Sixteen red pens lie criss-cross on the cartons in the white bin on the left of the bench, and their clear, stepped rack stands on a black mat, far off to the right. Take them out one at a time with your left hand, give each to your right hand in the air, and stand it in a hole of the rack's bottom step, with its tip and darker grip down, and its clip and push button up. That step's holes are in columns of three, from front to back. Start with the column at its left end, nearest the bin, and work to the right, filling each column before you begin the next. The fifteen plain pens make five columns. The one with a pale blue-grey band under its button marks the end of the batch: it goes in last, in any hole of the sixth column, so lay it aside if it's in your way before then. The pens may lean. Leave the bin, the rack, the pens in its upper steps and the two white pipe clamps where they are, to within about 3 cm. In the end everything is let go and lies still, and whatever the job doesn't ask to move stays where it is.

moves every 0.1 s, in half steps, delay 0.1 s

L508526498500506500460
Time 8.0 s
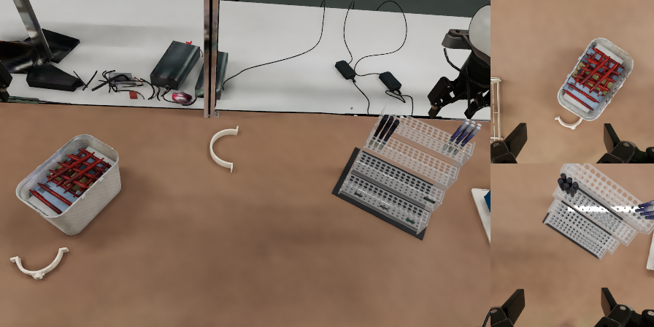C555 R633659399500600494600501507087e628611287 L374663397504600500600496503088e365609279

L518550497500512500460
L527576493502524501460
L534590490502534501460
L532578486503534502469
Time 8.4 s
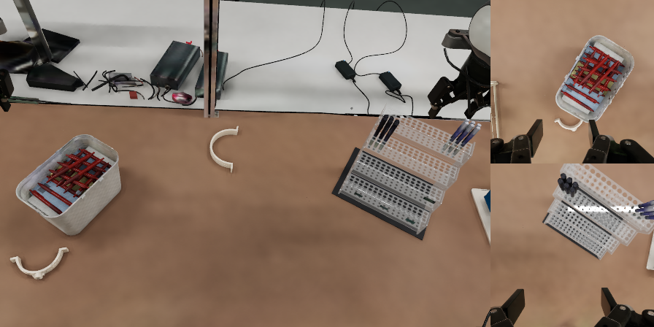C555 R633659399500600494600501507087e628611287 L376672398504600499600496495047e365609279

L529576483503536502478
L528572480502540504489
L523560481504536505500
L524564479504538505500
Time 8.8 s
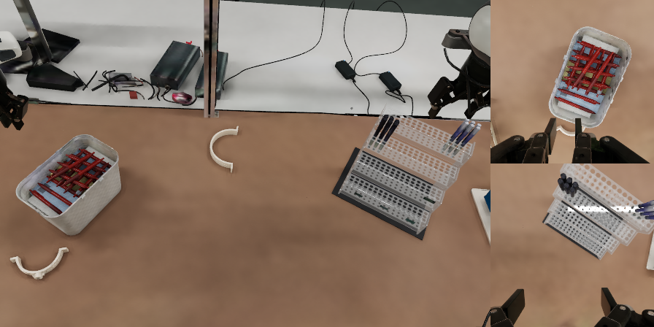C555 R633659399500600494600501507087e628611287 L381683397504600498598496480025e366609279

L523570481504540505500
L519560481506536506500
L519566481506538506500
L520570482505540508500
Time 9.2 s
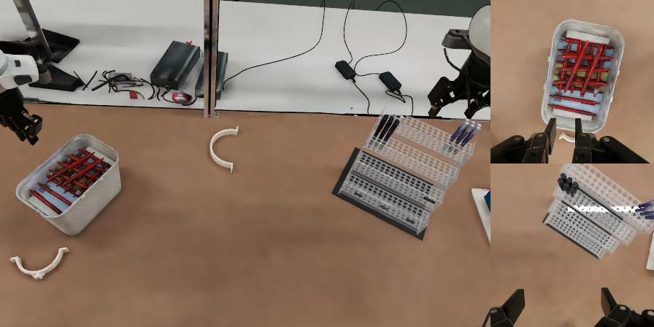C555 R633659399500600494600501507087e628611287 L385694396504600498593495463025e367609279

L516562484505538508500
L517564487505538508500
L515560490505536508500
L514558492503534507500
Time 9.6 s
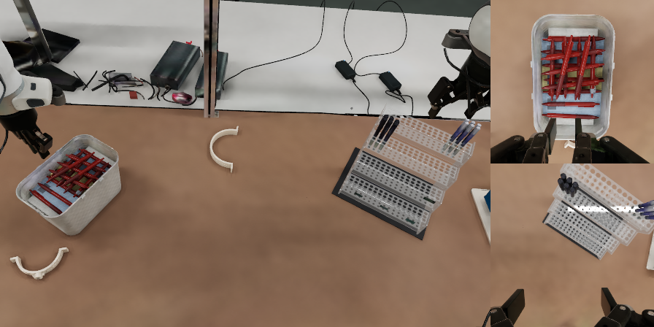C555 R633659399500600494600501507087e628611287 L390706394503600499584497446025e367609279

L511548497503528507500
L510542499503522507500
L508534502504518505500
L506528501502514504500
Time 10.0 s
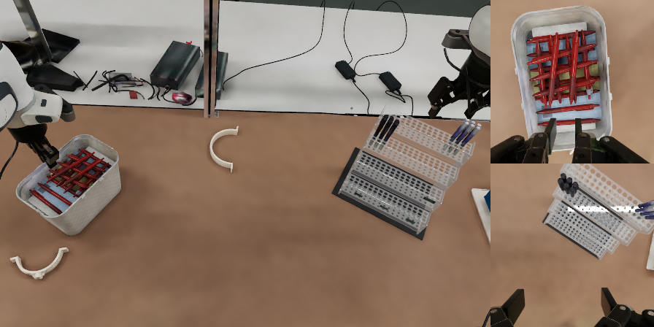C555 R633659399500600494600501507087e628611287 L392712392502600498578497438025e368610280

L503524502502512504500
L502520504502512504500
L502520504504510505500
L503520502504510505500
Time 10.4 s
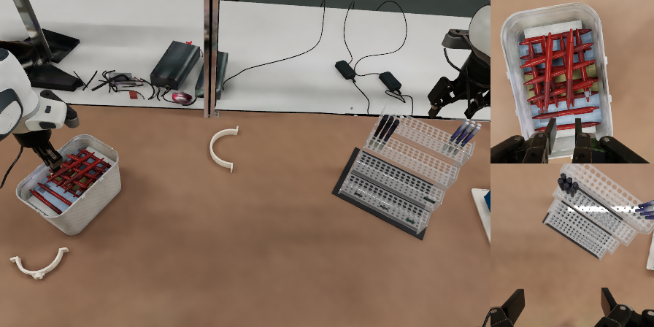C555 R633659399500600494600501507087e628611287 L393716392502600498576497435025e368610281

L503520502503510507500
L503514502503510507500
L501508503502508504500
L500504504502506504500
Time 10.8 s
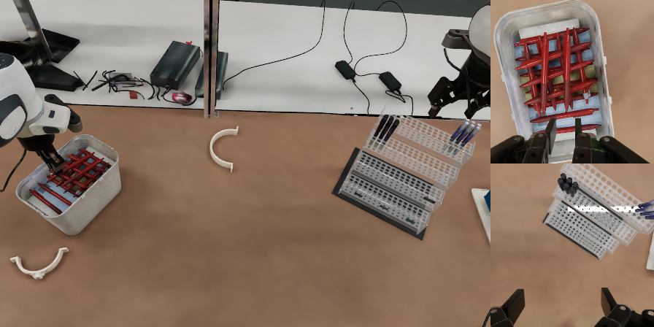C555 R633659399500600494600501507087e628611287 L394719392502600498575498433025e368610281

L497500505502506504500
L497500505502506504500
L497500505502506504500
L497500505502504504500
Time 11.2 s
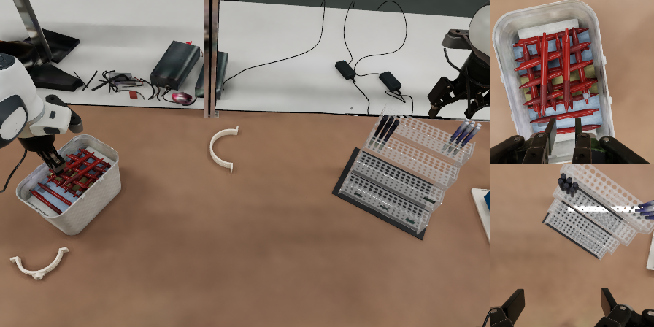C555 R633659399500600494600501507087e628611287 L394719392501600499574498433025e368611282

hold
hold
hold
hold
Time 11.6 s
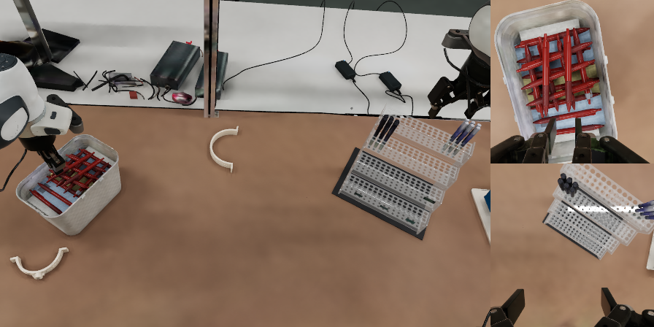C555 R633659399500600494600501507087e628611287 L394719392500600499573500432025e368611282

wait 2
L518512520
L537524539
L541526544
L548542552
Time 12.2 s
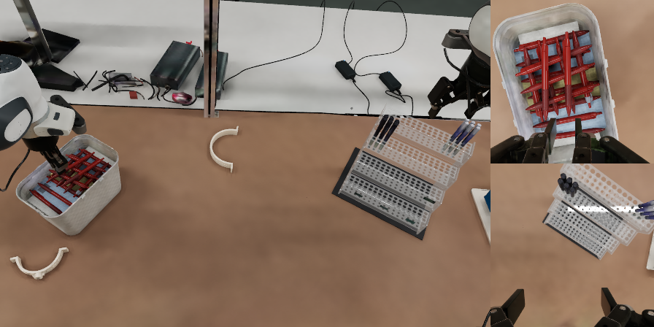C555 R633659399500600494600501507087e628611287 L396721395500600500572500431025e369612285

L546548556
L536544549
L527544540
L516540531
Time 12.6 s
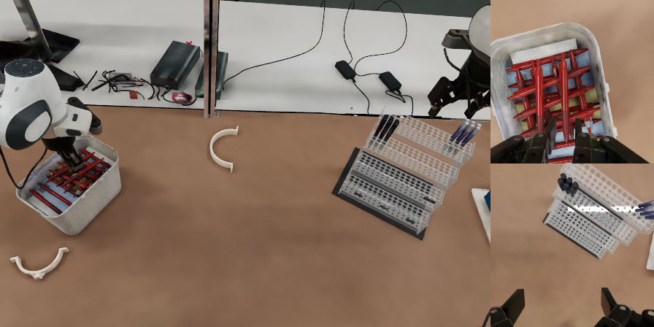C555 R633659399500600494600501507087e628611287 L402729400500600500572500430025e370616293

L512534523
L507528516
L504522512
L503516511
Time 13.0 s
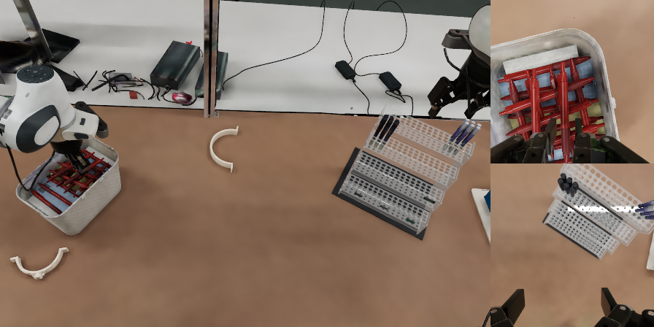C555 R633659399500600494600501507087e628611287 L403735402500600499572499430025e370618297

L501514510
L502514508
L500514507
L500516507
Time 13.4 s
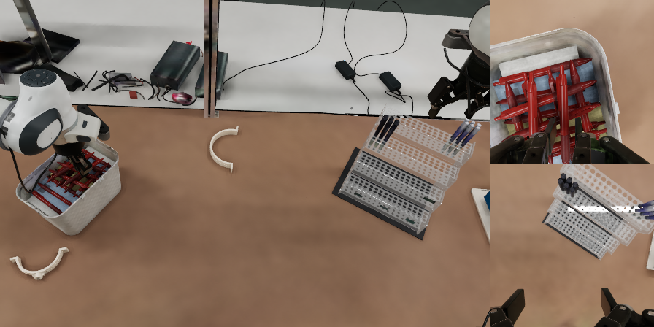C555 R633659399500600494600501507087e628611287 L403737402500600499572499430025e370619298

L499510506
L499506506
L500500504
L498498503
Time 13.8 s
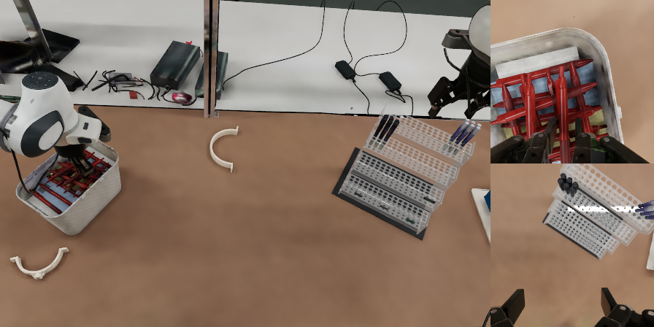C555 R633659399500600494600501507087e628611287 L404739403500600499572499430025e370620299

L498498503
L498498503
L498498503
L498498503
L498498503
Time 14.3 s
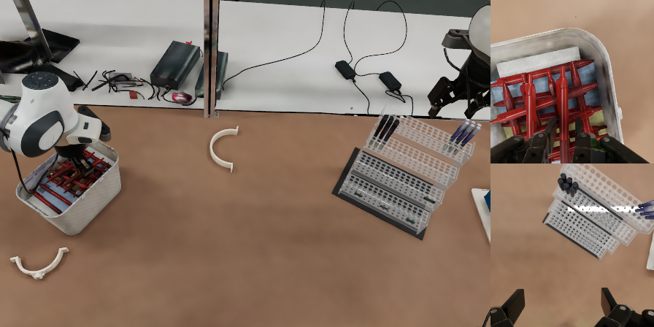C555 R633659399500600494600501507087e628611287 L404739403500600500573500432025e370620299

hold
hold
hold
R471508494501504503460 L502500501500500500475
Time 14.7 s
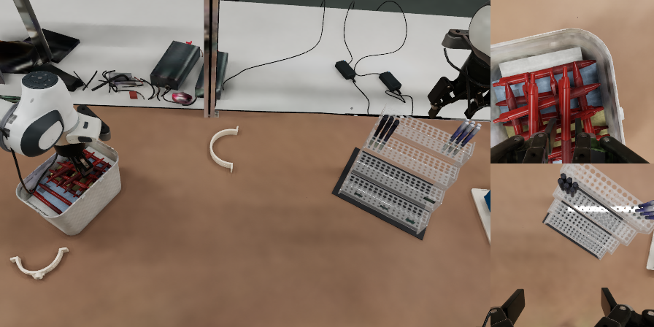C555 R633659399500600494600501507087e628611287 L403738403500600500573500432025e370620299

R443516489500510504460 L500502500500500500475
R424522487500512507460 L500502500500500500476
R405526483500522512475 L500502500500500500491
R400524477500530516490 L500500500500500500492
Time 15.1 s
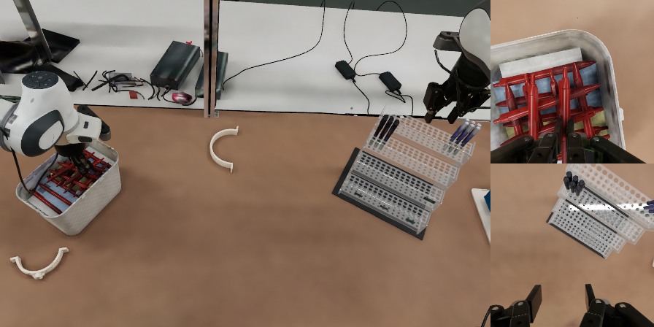C555 R625662399498600493600502502046e627611287 L403738403500600500573500432009e370620299

R412520473501532517500 L500500500500500500492
R412518468500536519500 L500474500
R411516465499540521500 L500446500
R420512466499536518500 L499436497
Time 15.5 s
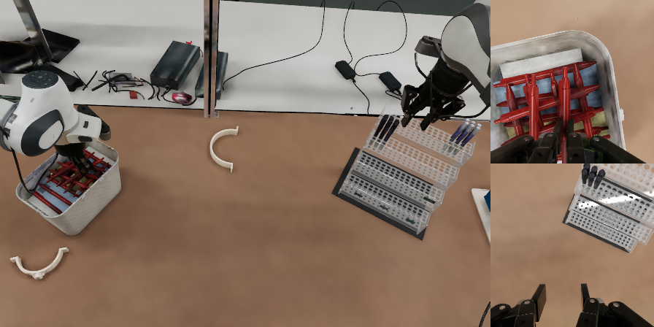C555 R614666398490599493599509488044e626610285 L403738404500600500573500432009e370620299

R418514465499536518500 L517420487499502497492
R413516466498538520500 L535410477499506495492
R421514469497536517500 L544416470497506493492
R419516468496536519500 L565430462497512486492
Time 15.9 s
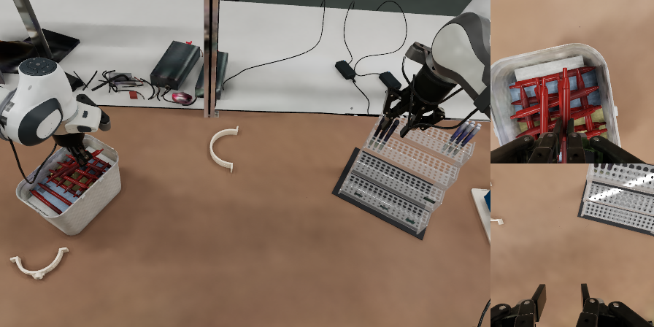C555 R600670395479598493593517468044e625609281 L406727405499600502572502431009e371618297

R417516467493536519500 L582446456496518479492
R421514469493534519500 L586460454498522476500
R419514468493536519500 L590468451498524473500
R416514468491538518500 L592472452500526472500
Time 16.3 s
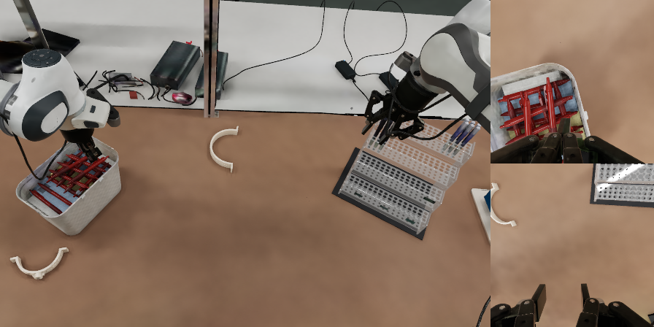C555 R589673393470595493585523453044e625609279 L418721402507600501566496425000e372617294

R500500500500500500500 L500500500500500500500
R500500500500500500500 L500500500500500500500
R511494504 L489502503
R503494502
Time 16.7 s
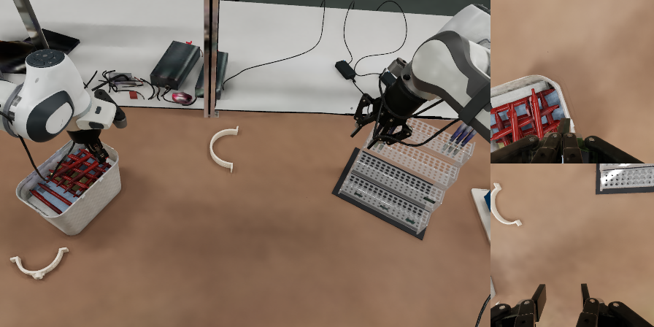C555 R586675393468594493582524449044e624608278 L420721401509600501564495424000e372616293

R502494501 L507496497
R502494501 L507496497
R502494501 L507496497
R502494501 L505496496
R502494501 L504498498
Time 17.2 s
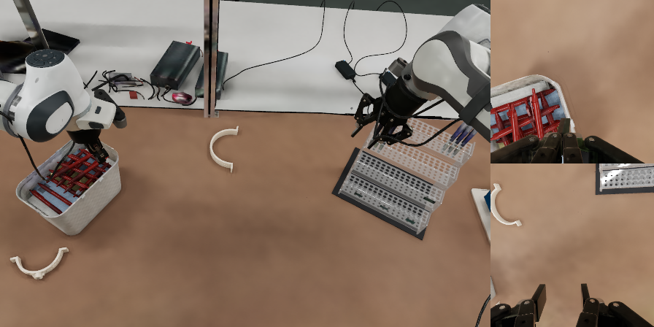C555 R586675393468594493582524449044e624608278 L421720401509600501564495424000e372616294

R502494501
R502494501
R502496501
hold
